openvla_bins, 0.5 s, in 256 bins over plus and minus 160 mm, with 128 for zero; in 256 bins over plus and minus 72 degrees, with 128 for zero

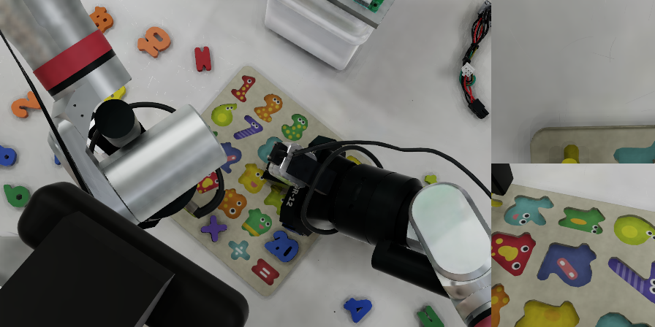R 42 15 816, -74 -24 63, 42 -89 15, 0. L -109 28 799, -10 9 99, 64 -76 13, 32. Camera 826, 0 -18 -98

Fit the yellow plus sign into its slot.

128 128 128 128 128 128 0 129 129 133 128 128 128 65
